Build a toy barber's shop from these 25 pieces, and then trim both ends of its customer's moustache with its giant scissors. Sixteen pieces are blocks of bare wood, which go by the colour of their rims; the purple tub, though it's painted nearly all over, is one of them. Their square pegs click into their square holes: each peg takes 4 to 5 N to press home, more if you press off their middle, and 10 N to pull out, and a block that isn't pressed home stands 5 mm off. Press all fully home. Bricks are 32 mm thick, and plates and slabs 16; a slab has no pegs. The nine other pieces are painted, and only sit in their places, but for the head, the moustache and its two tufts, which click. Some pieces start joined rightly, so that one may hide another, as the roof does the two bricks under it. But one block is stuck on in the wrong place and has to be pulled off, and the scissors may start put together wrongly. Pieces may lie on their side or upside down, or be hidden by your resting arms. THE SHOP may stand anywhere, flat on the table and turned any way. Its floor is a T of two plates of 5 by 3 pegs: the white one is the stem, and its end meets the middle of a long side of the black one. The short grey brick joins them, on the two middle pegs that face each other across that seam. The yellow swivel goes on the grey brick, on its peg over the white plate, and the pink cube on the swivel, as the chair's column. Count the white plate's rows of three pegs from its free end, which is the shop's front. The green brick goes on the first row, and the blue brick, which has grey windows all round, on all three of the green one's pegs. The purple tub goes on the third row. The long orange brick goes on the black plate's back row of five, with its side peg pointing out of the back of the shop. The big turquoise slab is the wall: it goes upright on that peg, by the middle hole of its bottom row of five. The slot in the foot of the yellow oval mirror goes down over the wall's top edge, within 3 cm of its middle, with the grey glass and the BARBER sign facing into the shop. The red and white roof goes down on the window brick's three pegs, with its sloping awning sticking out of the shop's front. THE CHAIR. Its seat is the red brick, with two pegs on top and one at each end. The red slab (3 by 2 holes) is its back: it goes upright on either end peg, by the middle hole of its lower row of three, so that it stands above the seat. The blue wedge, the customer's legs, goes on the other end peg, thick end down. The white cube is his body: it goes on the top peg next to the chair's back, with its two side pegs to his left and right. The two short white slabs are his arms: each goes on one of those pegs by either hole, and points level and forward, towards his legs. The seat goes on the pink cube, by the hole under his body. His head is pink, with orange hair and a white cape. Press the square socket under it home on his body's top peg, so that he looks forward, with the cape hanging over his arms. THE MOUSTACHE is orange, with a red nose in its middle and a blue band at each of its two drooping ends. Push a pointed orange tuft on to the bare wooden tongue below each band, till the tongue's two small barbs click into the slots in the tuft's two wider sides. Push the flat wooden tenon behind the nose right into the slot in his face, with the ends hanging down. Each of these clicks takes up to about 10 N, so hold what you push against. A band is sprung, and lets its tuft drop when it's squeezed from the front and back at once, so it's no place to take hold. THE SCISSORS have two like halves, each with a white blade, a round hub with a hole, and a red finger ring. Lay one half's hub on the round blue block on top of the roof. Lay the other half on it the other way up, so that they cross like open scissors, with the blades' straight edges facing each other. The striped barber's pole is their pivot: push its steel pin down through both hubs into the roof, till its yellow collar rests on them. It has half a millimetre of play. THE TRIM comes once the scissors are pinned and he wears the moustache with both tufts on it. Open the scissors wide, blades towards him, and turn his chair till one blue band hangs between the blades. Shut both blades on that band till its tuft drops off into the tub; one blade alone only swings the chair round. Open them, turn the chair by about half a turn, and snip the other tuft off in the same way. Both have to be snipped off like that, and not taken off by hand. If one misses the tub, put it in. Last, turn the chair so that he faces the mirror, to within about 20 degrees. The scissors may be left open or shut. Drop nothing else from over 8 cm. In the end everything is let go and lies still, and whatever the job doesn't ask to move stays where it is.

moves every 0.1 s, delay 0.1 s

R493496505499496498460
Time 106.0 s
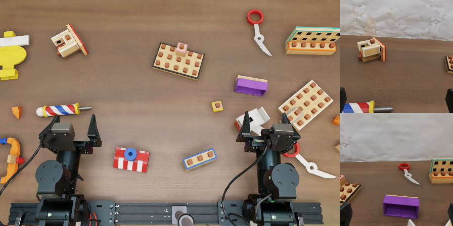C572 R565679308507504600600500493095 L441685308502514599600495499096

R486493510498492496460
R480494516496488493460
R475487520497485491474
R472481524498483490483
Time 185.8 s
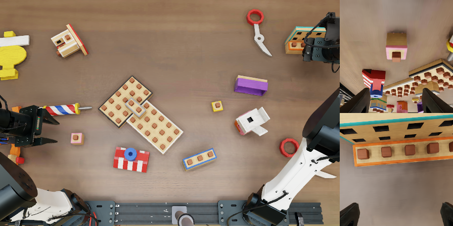C572 R620704364507590542599498488081 L423699300551586500499500600051

R512489525512491501500
R509487523511492501500
R504488522511493502500
R501489522510494502500
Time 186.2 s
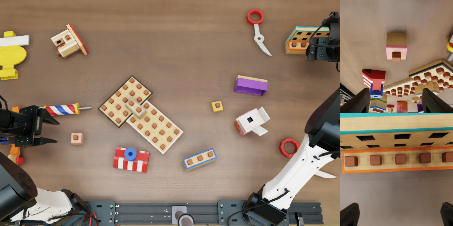C572 R624705367506590544600497492081 L423699300551586500499500600051

R499492523510494502500
R499493523510495502500
R499493524510495501500
R500490523510495501500
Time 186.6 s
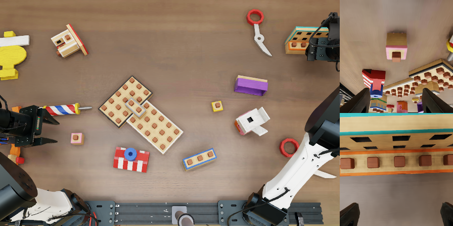C572 R624708368505590544600498492081 L423699300551586500499500600051

R500488522510495501500
R500486521510495501500
R499484521510495501500
R499484520510495501500
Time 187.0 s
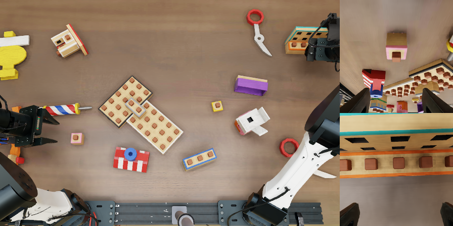C572 R624709368505590544600498492081 L423699300551586500499500600051

R499484520510495501500
R499485519510495501500
R499485520510495501500
R499485519510495501500
R499486519510495502500
R499486519510495502500
R498486519510495502500
R498486519510495502500
R498486519510495502500
R498486519510495502500
R498486518509495502500
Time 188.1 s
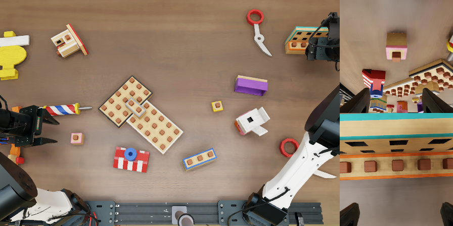C572 R625708369506589545600497493081 L423699300551586500499500600051

R498487516508496502500
R498489514507496502500
R498491513507496502500
R498491513507496502500
